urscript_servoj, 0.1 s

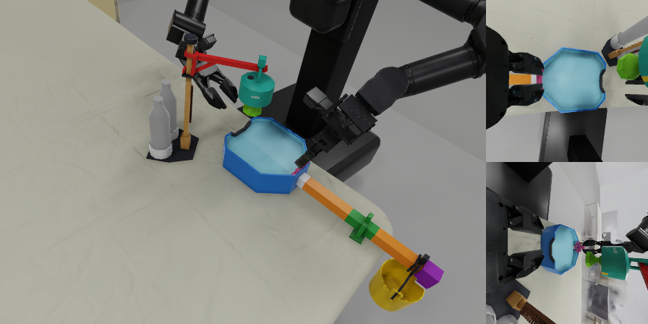R joints -22 -47 57 -91 -22 -10 50, 303 -22 117, -11 90 -43, 99 13 0, 40. L joints -12 88 -43 -122 21 26 -42, 295 319 127, 6 -34 -94, -99 -13 -1, 22. Camera 989 687 865, -52 -46 -72, -75 65 13
servoj([-0.3826, -0.8125, 1.0011, -1.5894, -0.3853, -0.1738, 0.8680]) # right
rq_move(130) # right
servoj([-0.2091, 1.5333, -0.7555, -2.1308, 0.3634, 0.4480, -0.7272]) # left
rq_move(188) # left

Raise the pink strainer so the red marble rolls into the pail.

rq_move(131) # right
servoj([-0.2015, 1.5129, -0.7639, -2.1135, 0.3483, 0.4429, -0.7234]) # left
rq_move(255) # left
